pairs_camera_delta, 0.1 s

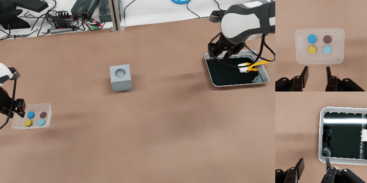R 337 -132 823, 1 52 85, 99 -12 6, 49. L -456 85 748, 5 53 85, 100 -5 -3, 40. Camera 799, -4 -52 -85

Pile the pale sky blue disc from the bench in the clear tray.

done
